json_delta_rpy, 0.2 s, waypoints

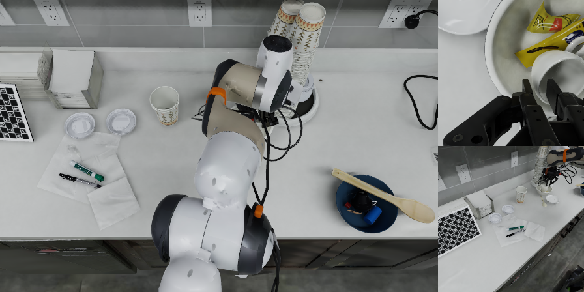R 724 -221 65, -4 -1 -100, 94 33 -4, 22. Camera 122 -73 1075, 46 -1 -89, 0 -100 1

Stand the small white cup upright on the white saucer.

{"arm": {"position": {"x": 0.0, "y": 1.0, "z": -2.4}, "rotation": {"roll": 0.4, "pitch": -0.6, "yaw": 0.8}, "grip": 0.26}}
